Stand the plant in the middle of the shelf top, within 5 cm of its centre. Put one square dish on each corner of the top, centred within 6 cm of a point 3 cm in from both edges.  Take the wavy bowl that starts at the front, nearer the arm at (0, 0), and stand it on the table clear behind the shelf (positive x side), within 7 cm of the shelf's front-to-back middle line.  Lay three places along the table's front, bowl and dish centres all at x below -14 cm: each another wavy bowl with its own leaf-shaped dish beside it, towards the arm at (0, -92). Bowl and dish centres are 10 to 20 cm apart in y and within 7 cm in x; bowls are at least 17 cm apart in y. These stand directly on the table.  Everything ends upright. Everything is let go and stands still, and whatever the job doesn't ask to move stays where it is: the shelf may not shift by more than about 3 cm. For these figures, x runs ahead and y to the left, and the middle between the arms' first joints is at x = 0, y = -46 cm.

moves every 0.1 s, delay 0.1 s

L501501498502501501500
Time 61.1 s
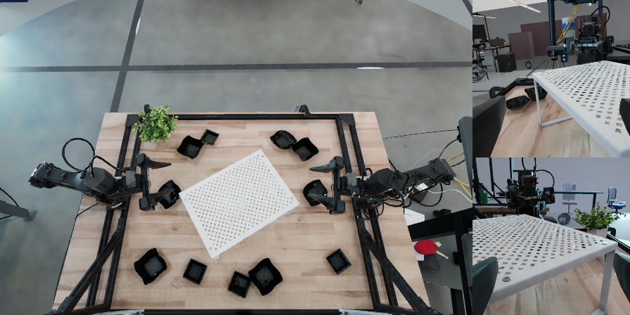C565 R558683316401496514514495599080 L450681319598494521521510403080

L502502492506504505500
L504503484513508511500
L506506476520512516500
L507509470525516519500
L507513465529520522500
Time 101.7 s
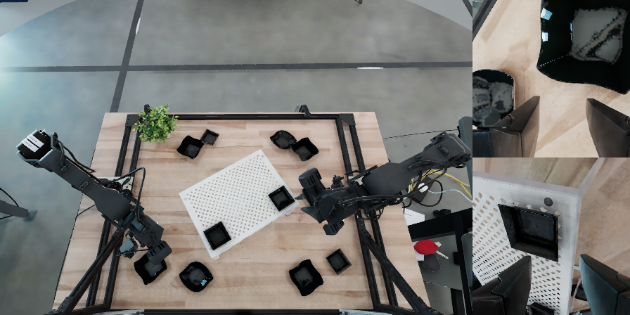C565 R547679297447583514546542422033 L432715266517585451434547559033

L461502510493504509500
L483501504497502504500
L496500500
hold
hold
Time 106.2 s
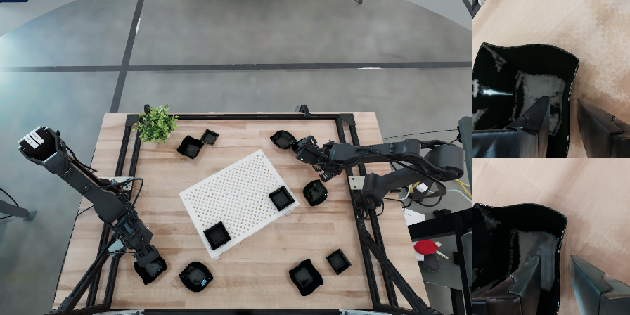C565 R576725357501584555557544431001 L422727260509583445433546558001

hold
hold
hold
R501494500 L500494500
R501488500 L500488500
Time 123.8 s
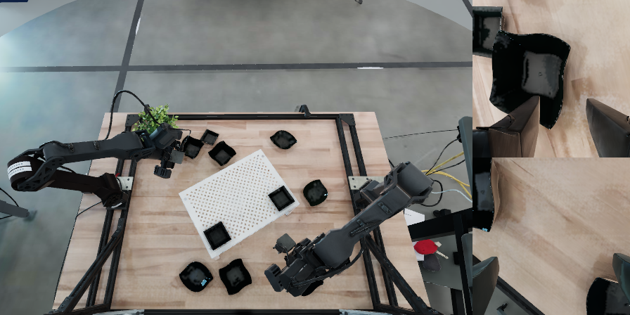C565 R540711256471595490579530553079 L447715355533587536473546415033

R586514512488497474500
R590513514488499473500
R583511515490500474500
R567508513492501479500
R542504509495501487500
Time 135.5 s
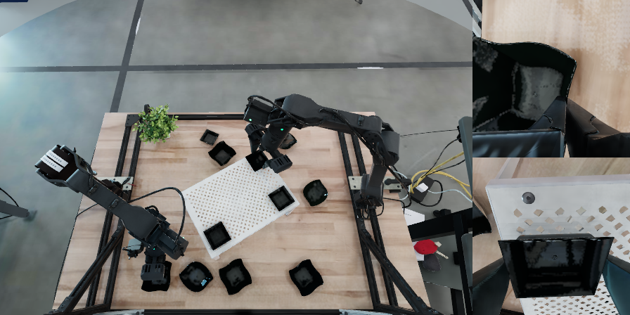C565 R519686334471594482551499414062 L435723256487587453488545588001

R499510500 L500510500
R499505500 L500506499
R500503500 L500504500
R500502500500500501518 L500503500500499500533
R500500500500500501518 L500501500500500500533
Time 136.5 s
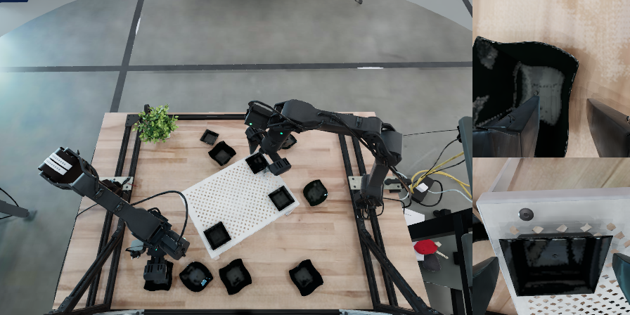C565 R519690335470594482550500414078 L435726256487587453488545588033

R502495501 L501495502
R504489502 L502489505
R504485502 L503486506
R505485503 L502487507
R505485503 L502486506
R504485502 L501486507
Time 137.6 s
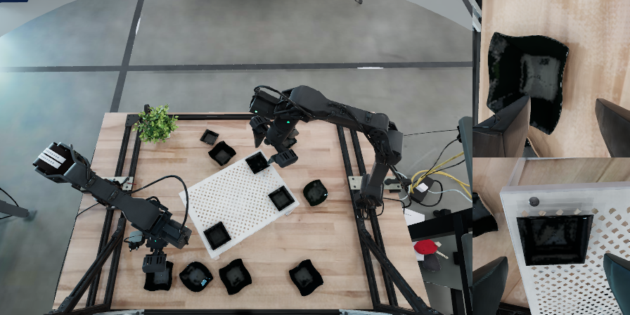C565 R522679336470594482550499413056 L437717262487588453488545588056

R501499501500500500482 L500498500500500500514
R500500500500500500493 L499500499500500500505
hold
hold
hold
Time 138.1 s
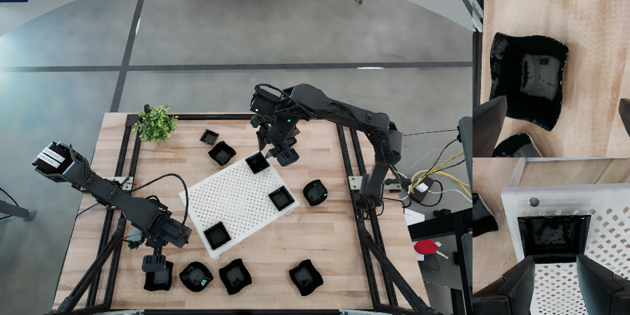C565 R522678337471594482551500414029 L437716262487588454488545588079

hold
L505496504500496501500
L516485516501486503500
L528471532503472506500
L532459548504459508500
L529451560503451510500
L520447567502448511500
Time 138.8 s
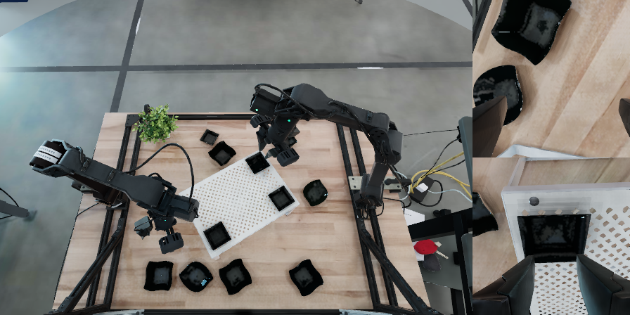C565 R522678337470594482551500414029 L449701279502589455440537571079

L508449566501450511500
L497456559500455510500
L491465545499464507500
L492478527500477504500
L497491510500491502500
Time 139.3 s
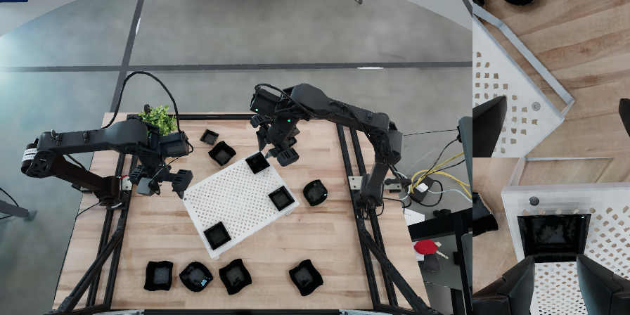C565 R522678337470594482551500414029 L450682304517591463405525517079

L500498502
hold
hold
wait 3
L504501504500497500500
L516506517500489502500
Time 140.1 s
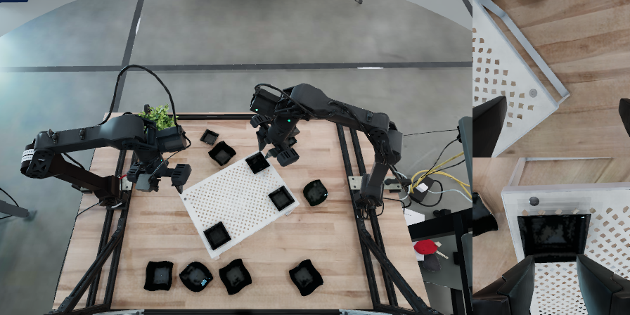C565 R522678337470594482551500414029 L450680306518591464404524512079

L531513535499479504500
L541521555498469506500
L543530574498462507500
L538538589497458507500
L528544598496456507500
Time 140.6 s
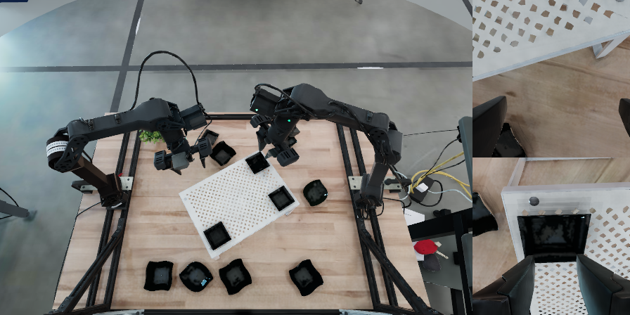C565 R522678337470594482551500414029 L469693336526593473410514460079

L515548600496456506500
L503549595496459506500
L493545582496465505500
L488536563497473503500
L491523538498484502500
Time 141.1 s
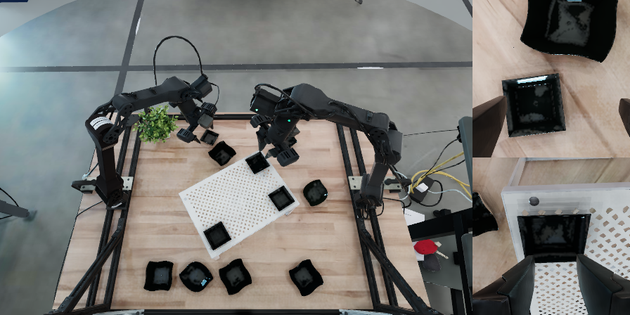C565 R522678337470594482551500414029 L469716380530594486453502412079

L496509515500494501500
L499502503
hold
hold
hold
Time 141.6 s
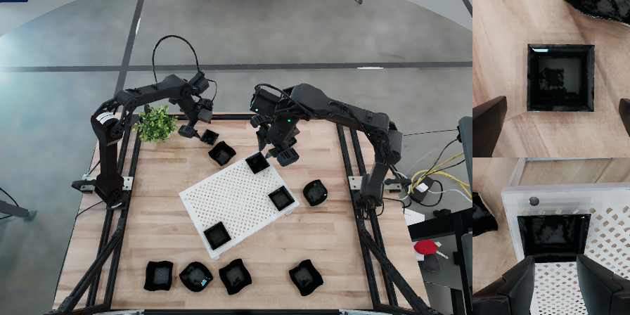C565 R522678337470594482551500414029 L468718383530595487457502410079

R501502502501500500500
R504507508505500500500
R508515517510500500500
R512520524515500500500
R517525527517500498500
R522527530519501498500
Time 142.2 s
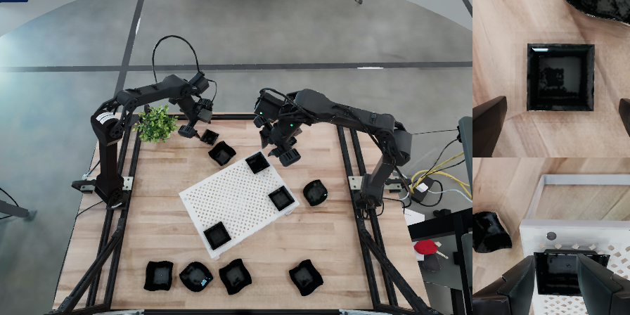C565 R527686344472596498551514415029 L468719383530595488457502410079

R526529529520501497500
R528528528520501496500
R529525525518501496500
R527521520515502497500
R522516514512501497500
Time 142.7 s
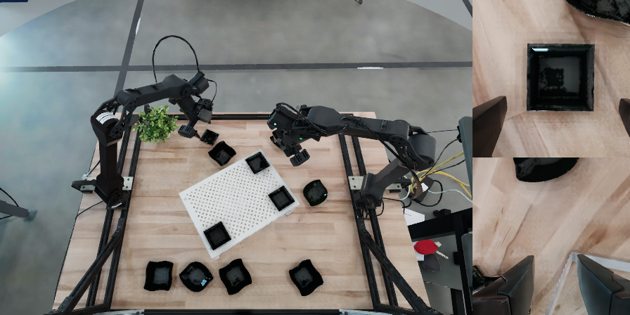C565 R540698356477594526552535422029 L468719383530595488457502410079

R514509509508501498500
R506503504503500499500
hold
hold
hold
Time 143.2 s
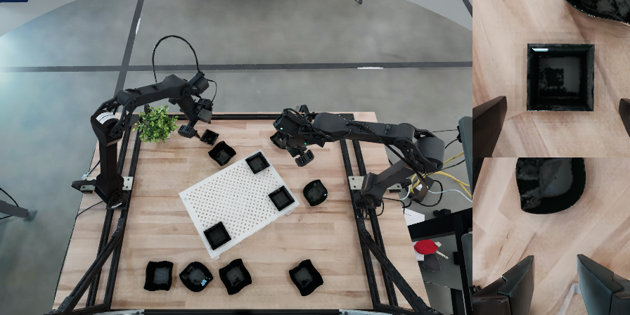C565 R545702359479591534552540425029 L468719383530595488457502410079

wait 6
R503505501502501500500
R511516506506501498500
R521529511509502496500
R528534511511502496500
R529532509511502496500
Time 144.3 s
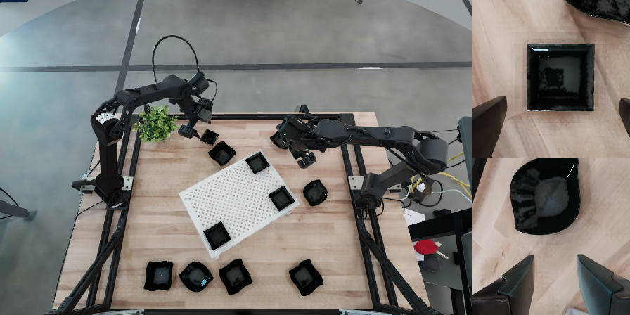C565 R552711362483588544552546429029 L468719383530595488457502410079

R521521506508501497500
R509509502503500499500
R502502500
hold
hold
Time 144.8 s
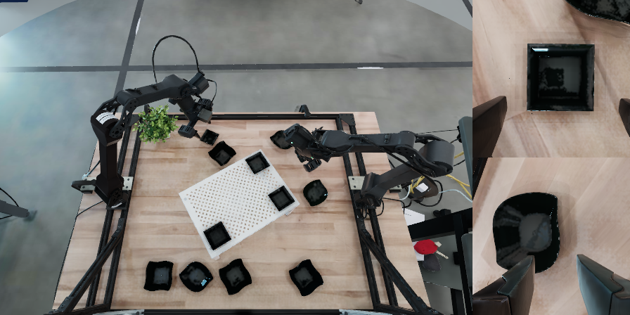C565 R557716363485585550553550432029 L468719383530595488457502410079

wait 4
R499505504 L503505498
R498510507 L505511498
R499514508 L505514498
R498513507500499499500 L505514498
R498512508 L505515498
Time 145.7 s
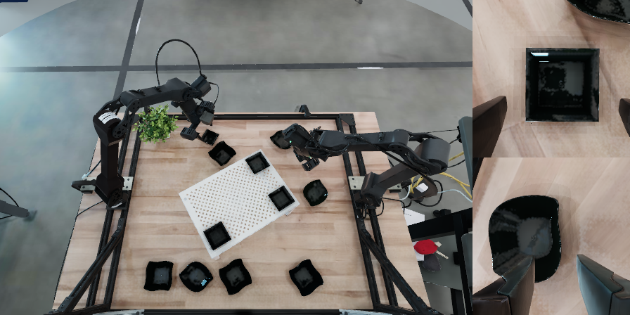C565 R557720366485585550553550432029 L470723383530595488457502410079

R498513508500499500500 L505514497
R499513508 L505514498
R498513508500499500500 L505513498500501500500
R499509505 L504510498
R498505503 L502506499
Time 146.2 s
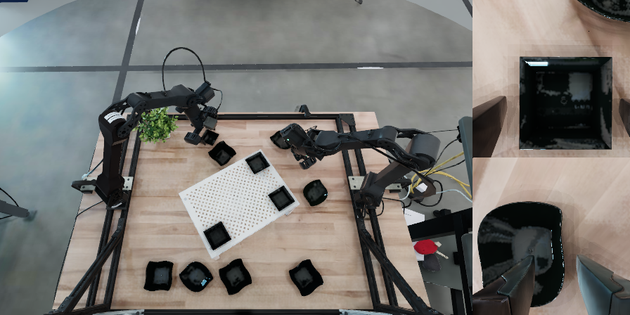C565 R556726370484585550554550433029 L472730382530595487457502410079

R499504502 L501505499
R499503501500499500471 L501502500500500499460
R500501501500499500471 L501501499500500499460
R500500500500500500484 L501500499500500500460
L500500500500500500460
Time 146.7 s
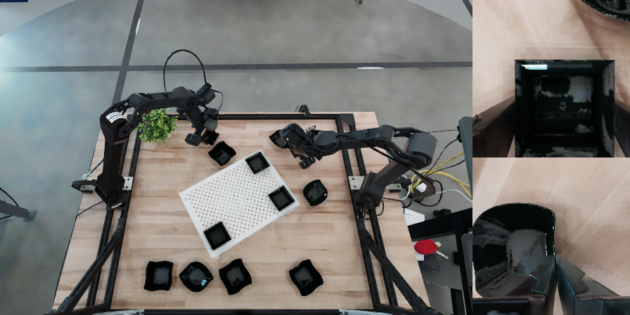C565 R556727370484585550555550433001 L473731381531594487456502410062

L500501500500500500460
L499500501500500500460
R500494500 L500494499
R501488500 L500488499
R501486500 L500484500
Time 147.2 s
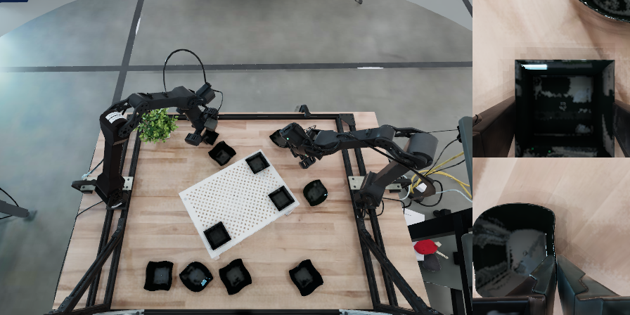C565 R556726370484585550555550433001 L473729381530594487456502410062

R500485500 L500485500
R500485500 L500485500
R501485500 L500485500
R501485500 L500484500
R500485499 L500484499
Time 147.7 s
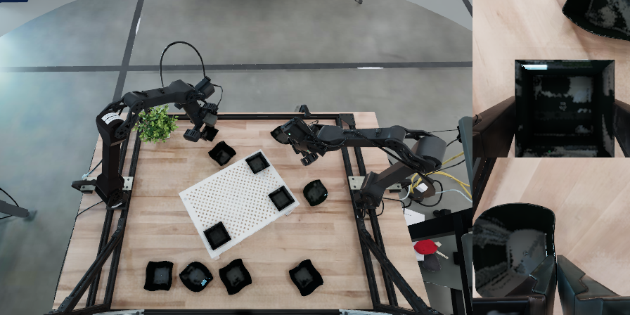C565 R556718370484585550555550433001 L473722381530594487456502410062

R500490499 L500489500
R500495500 L500495500
hold
hold
hold
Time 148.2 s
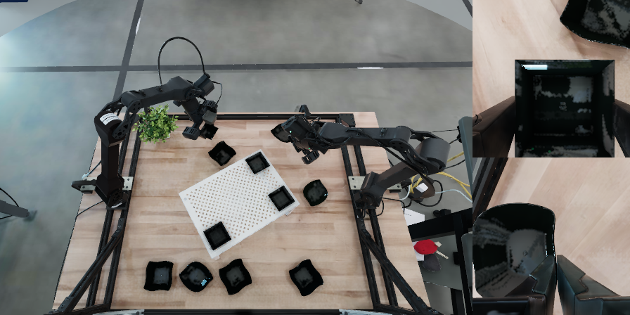C565 R556715370484585550555550433001 L473718381530594487456502410062

hold
L504492488500502500490
L511471456500508500490
L513447417500515500490
L503435391500520501490
L486437389500521500490
L474451407500518500490
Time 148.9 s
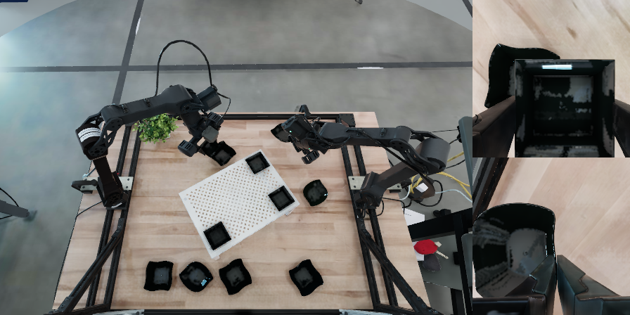C565 R556715370484585550555550433001 L475694342526594480435502424062

L477470441500512500490
L489489476500505501490
L497498496
hold
hold
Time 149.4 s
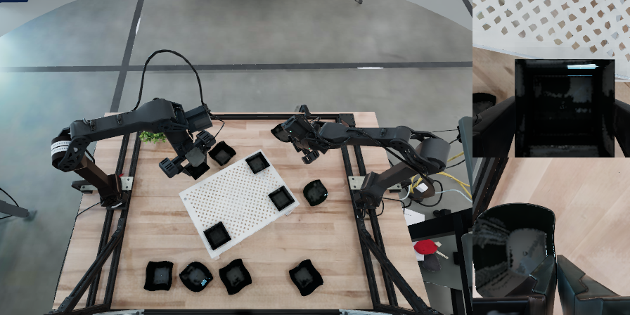C565 R556715370484585550555550433001 L469686327524594477427502432062

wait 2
L502496487500504500490
L503488456500512500490
L499482432500518500490
L495483440499516500490
L496492472499508500490
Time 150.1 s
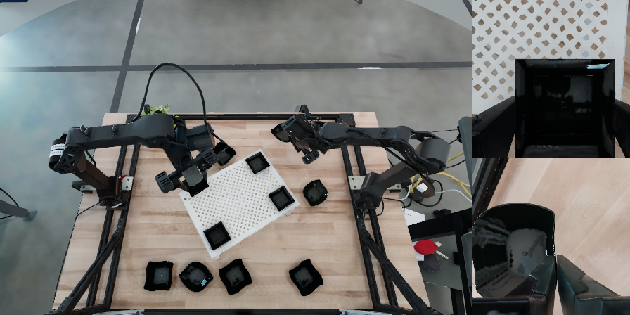C565 R556715370484585550555550433001 L470681309520594474416502445062

L498499494
hold
hold
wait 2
R498498498500499500499
R496491492500495499499
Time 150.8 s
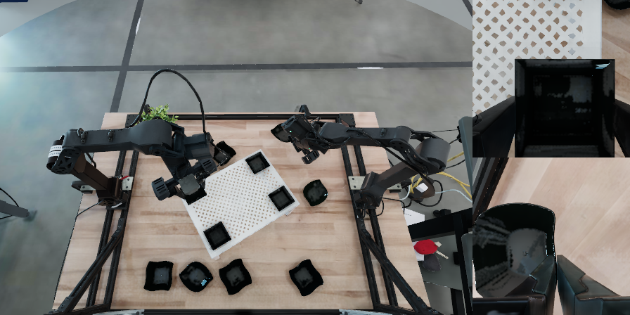C565 R556715370484585550555550433001 L469680305519594472414502448062

R493479483500491499499
R490468474499487499499
R492461466499483499499
R496455459499480500499
R503451454499478499499
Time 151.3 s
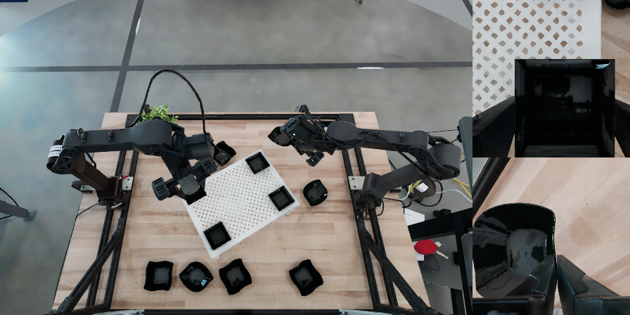C565 R552698356473586544570549448001 L469680305519594472414502448062

R511450451499477499499
R519451449500476499499
R528455451500477500499
R535459456499478499499
R539465462499479499499
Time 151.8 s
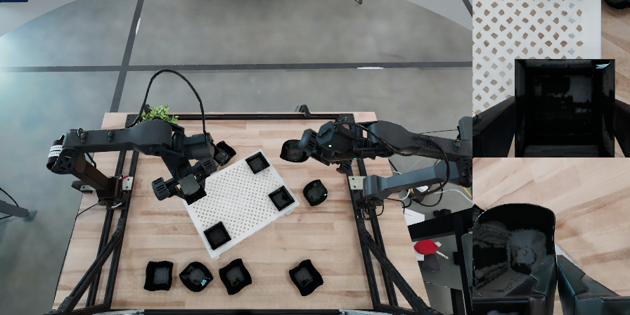C565 R562674333459587529585548478001 L469680305519594472414502448062

R539473469500481500499
R535480476500484500499
R528486484500488500499
R517492491500493500499
R507497496
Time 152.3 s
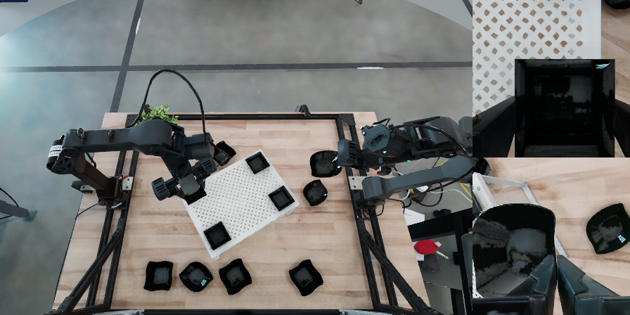C565 R577664322453587518588548500001 L469680305519594472414502448062

R502499499
hold
hold
hold
hold
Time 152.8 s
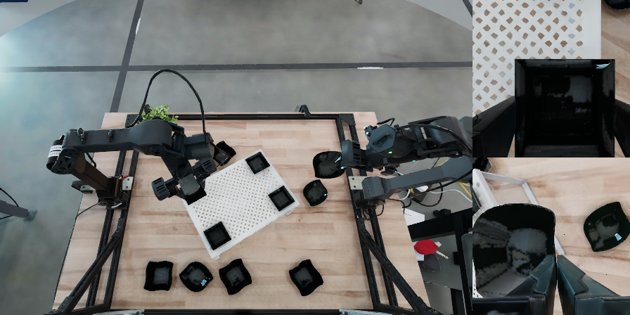C565 R578664322453587518588548500001 L469680305519594472414502448062

R497502498500498500499
R490507490500492500499
R481515479500485500499
R475523467500477499499
R473530456500471499499
R476537445500466500499
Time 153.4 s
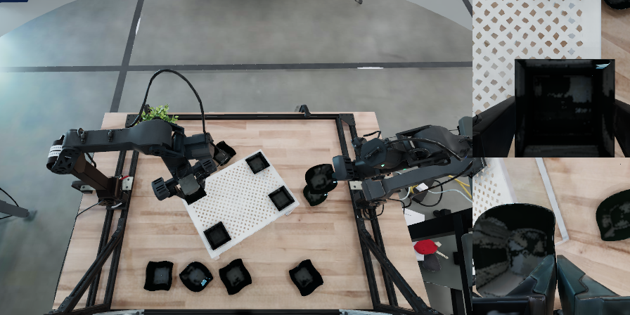C565 R571670313449586506585549521001 L469680305519594472414502448062

R484543437500463501499
R494547431500460501499
R506548430500459501499
R519549433500460501499
R530548439500461501499
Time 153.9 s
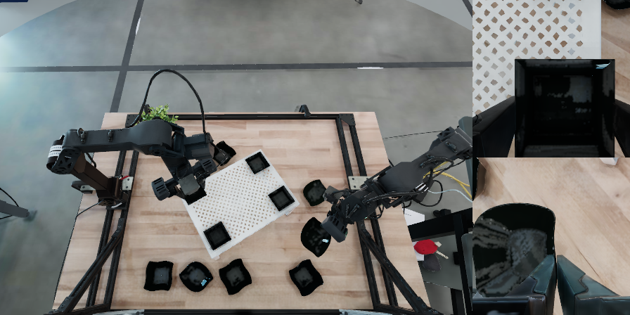C565 R568696277459586470548549573001 L469680305519594472414502448062

R536544449500464502499
R538539460499468502499
R535532471499474501499
R528523482500481501499
R518514490500488501499
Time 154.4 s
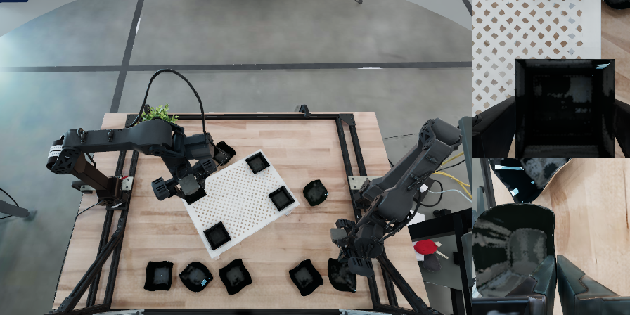C565 R585713259477584452505551586001 L469680305519594472414502448062

R507506496500495500499
R501502499
hold
hold
hold
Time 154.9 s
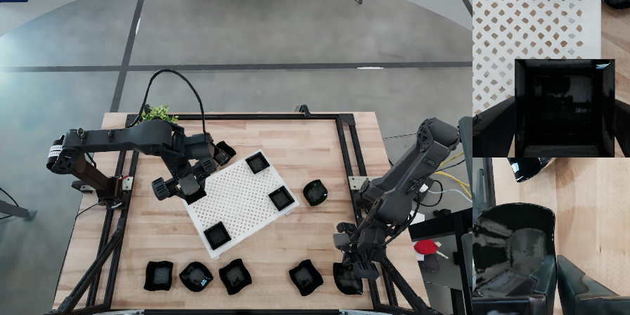C565 R586715258479584451501550586001 L469680305519594472414502448062

R500506500 L501506500
R500512500 L501512500
R500516500 L500515500
R500516500 L500514500
R500515500 L500514500
R500515500 L500514500
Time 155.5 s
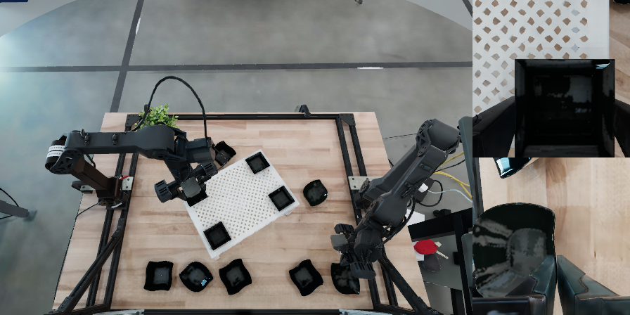C565 R586721258479585451501550586001 L469686305519594472414502448062

R500516500 L500516500
R500511500 L500510499
R500507500 L500506500
R500505500 L500505500
R500504501500500500527 L500503500500499500519
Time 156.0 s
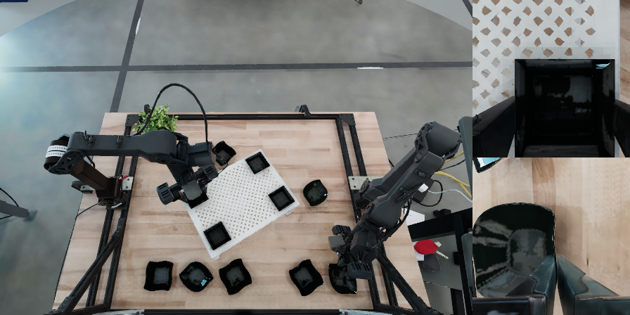C565 R586726258479584451500550586001 L469691305519594472414502448062

R500502501500500500527 L500501500500500500519
R501501501500500500520 L500499500500500500517
hold
hold
hold
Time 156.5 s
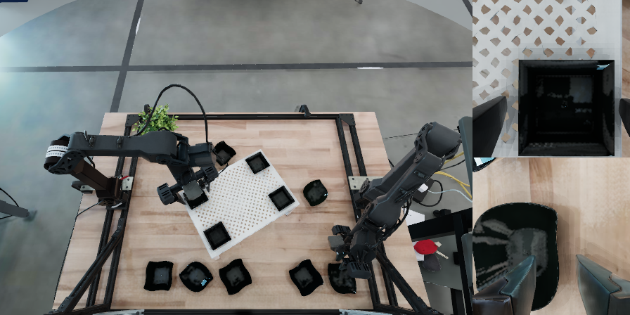C565 R586727258479584451500551586027 L469691305519594472414502448079

hold
R502496504 L499495501
R503490506 L497489503
R503488507 L497486504
R503487507 L497486505
R503487507 L496486505
R504487508 L497486505
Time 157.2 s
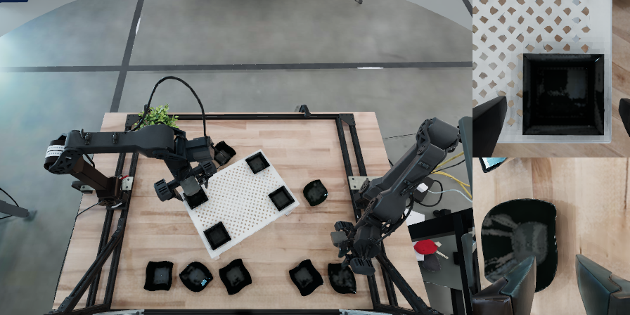C565 R588721261479584451501551586027 L468685307518594473415502448079

R503487507 L497486504
R502492505 L498491502
R501494503 L498494502
R501494504 L499493502
R501495503 L499496501
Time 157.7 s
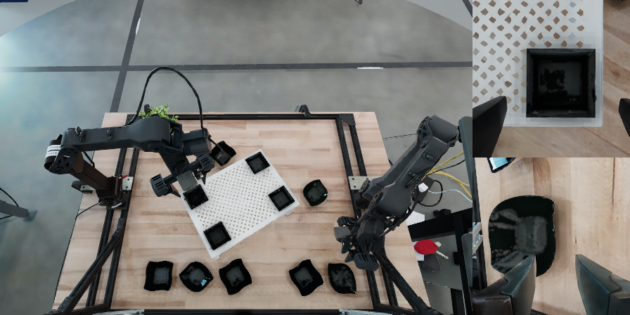C565 R589717264479584451501551586027 L467680308519594472415502448079

R501498500 L500498501
hold
hold
hold
hold
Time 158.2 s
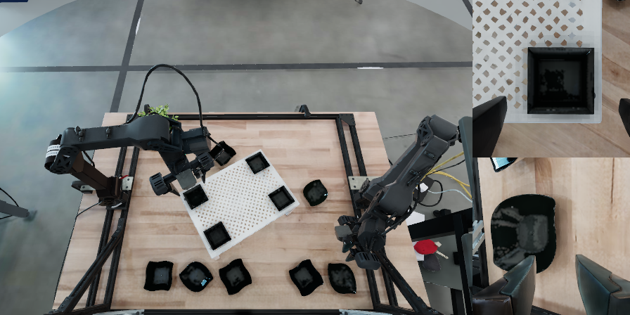C565 R589717264479584450500551586027 L467680308519594473415502448079

L500499501501499500500
L500500505501496500500
L500502511502491501500
L500503517502486502500
L500503522502482502500
L498504528503477502500
L498504532503474502500
